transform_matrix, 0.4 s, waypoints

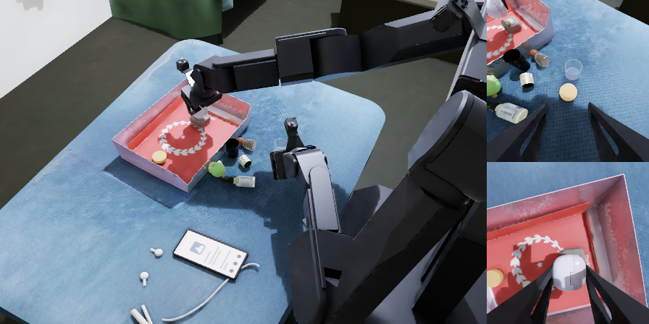R 643 -65 64, 33 -10 -94, -33 -94 -2, 47. L 341 -5 56, 47 -52 -71, -75 -67 0, 62. Camera 75 741 928, 31 -59 -74, -88 -47 0
right matrix: 0.884 -0.328 0.334 0.643 -0.313 -0.945 -0.098 -0.065 0.347 -0.018 -0.938 0.064; gripper: 0.047
left matrix: 0.475 -0.746 0.467 0.341 -0.533 -0.666 -0.521 -0.005 0.700 -0.001 -0.714 0.056; gripper: 0.062

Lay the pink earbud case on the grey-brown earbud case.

right matrix: 0.886 -0.346 0.308 0.644 -0.326 -0.938 -0.116 -0.073 0.329 0.002 -0.944 0.043; gripper: 0.036
left gripper: 0.063
